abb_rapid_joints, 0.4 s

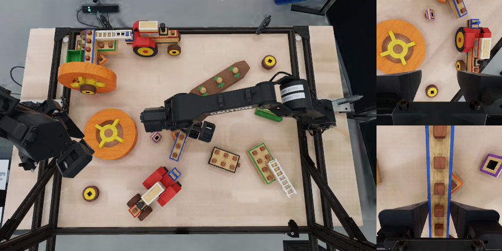R joints 5 133 111 -69 0 114, -34 -11 56, 0 -1 -100, 34 94 -1, 31. L joints -25 76 89 -85 -1 113, -108 224 279, -12 -29 -95, -72 -63 28, 51. Camera -172 -22 805, 20 0 -98, -1 -100 0
T_ROB_R: MoveAbsJ [4.9,132.7,111.5,-68.8,0.1,114.4], vmax, fine, tool0;
T_ROB_R: g_MoveTo 31.5;
T_ROB_L: MoveAbsJ [-24.9,75.9,89.1,-84.9,-0.7,113.1], vmax, fine, tool0;
T_ROB_L: g_MoveTo 51.2;

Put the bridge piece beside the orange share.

T_ROB_R: MoveAbsJ [4.9,132.7,111.5,-69.1,0.2,114.4], vmax, fine, tool0;
T_ROB_R: g_MoveTo 51.9;
T_ROB_L: g_MoveTo 51.8;
